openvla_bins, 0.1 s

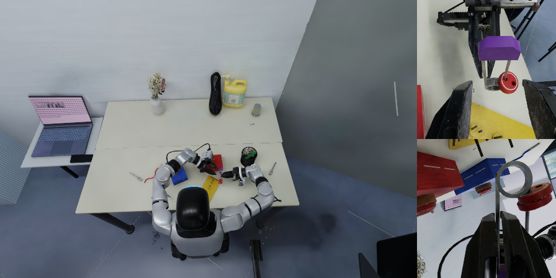R 80 197 1197, -92 18 35, -18 60 -78, 2. L 35 167 1169, 83 51 22, -17 62 -77, 40. Camera 1213, -1 -54 -84

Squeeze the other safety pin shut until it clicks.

128 128 128 128 128 128 0 127 128 127 128 128 128 125
